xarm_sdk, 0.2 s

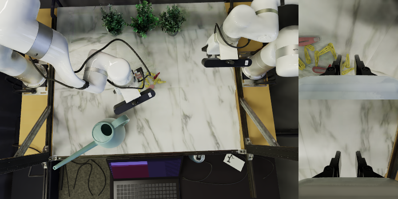R 31 -303 126, 0 0 -100, -1 -100 0, 25. L -96 81 59, 0 0 -100, -42 91 0, 23. Camera -310 -8 967, 17 -1 -98, -4 -100 0
right.set_servo_cartesian([30.8, -303.4, 126.4, 179.9, -0.1, -0.4])
right.set_gripper_position(240)
left.set_servo_cartesian([-96.4, 80.5, 58.7, 179.9, 0.0, -155.0])
left.set_gripper_position(222)

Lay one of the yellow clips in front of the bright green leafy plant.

right.set_servo_cartesian([30.8, -303.4, 126.4, 179.8, -0.1, -0.3])
right.set_gripper_position(232)
left.set_servo_cartesian([-97.1, 81.1, 55.3, 179.9, 0.0, -155.1])
left.set_gripper_position(211)
